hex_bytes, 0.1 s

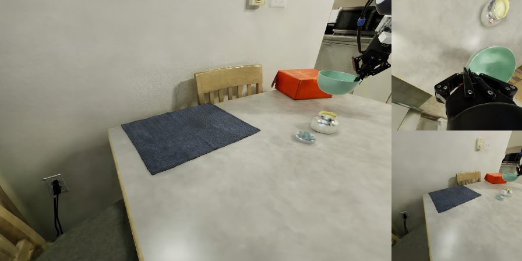R 650 223 754, -17 98 8, -95 -19 26, 4. Camera 360, -1 51 86, 100 1 0

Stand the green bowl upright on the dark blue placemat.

7FD805802800800800FEF
